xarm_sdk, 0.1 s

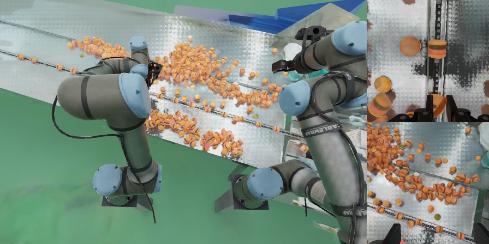R 372 -367 416, 49 0 -87, 1 -100 1, 88. L 557 224 64, -1 -1 -100, -96 27 0, 19. Camera -163 15 999, 47 0 -88, 2 -100 1
right.set_servo_cartesian([371.6, -366.8, 416.3, 179.3, -29.3, 0.9])
right.set_gripper_position(850)
left.set_servo_cartesian([556.8, 224.1, 64.3, 179.8, -0.7, -105.4])
left.set_gripper_position(182)

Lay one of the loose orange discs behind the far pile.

left.set_servo_cartesian([599.9, 215.0, 117.6, 181.6, -2.4, -93.9])
left.set_gripper_position(0)
